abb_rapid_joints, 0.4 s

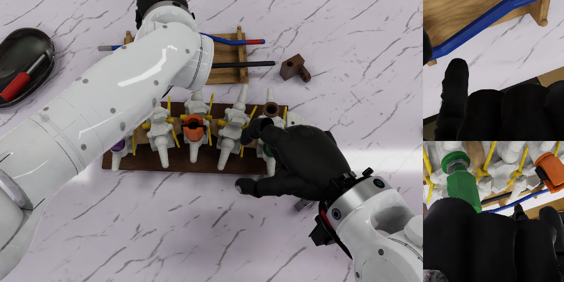R joints -71 -27 19 -127 -8 29 -24, 323 -48 155, 3 85 -53, -98 12 14, 50, tips -30 -107 212, -18 -171 208, -24 -125 103, -9 -127 94, 10 -120 89. L joints 44 -81 -27 -55 65 39 -33, 609 84 57, 7 -16 -98, 93 37 1, 22, tips -3 144 195, 1 166 187, -15 136 94, 0 135 82, 16 127 79. Camera 151 -2 700, 35 2 -93, 0 -100 -2
T_ROB_R: MoveAbsJ [-71.4,-27.1,18.5,-127.0,-8.0,28.7,-23.8], vmax, fine, tool0;
T_ROB_R: g_MoveTo 49.7;
T_ROB_R: Set_thumb [-30.3,-106.7,212.1];
T_ROB_R: Set_index [-17.8,-170.6,207.6];
T_ROB_R: Set_middle [-24.2,-124.9,103.2];
T_ROB_R: Set_ring [-8.6,-126.9,94.0];
T_ROB_R: Set_little [9.8,-120.1,89.2];
T_ROB_L: MoveAbsJ [44.3,-80.9,-26.9,-55.4,64.8,38.8,-32.6], vmax, fine, tool0;
T_ROB_L: g_MoveTo 22.4;
T_ROB_L: Set_thumb [-3.1,144.5,194.7];
T_ROB_L: Set_index [1.3,166.1,187.3];
T_ROB_L: Set_middle [-14.8,135.7,93.9];
T_ROB_L: Set_ring [0.3,135.5,82.4];
T_ROB_L: Set_little [15.9,126.5,79.4];

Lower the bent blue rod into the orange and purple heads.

T_ROB_R: g_MoveTo 52.7;
T_ROB_R: Set_thumb [-30.2,-106.7,212.1];
T_ROB_R: Set_index [-17.7,-170.5,207.6];
T_ROB_L: MoveAbsJ [43.2,-86.1,-29.3,-42.5,62.6,34.9,-24.6], vmax, fine, tool0;
T_ROB_L: g_MoveTo 22.5;
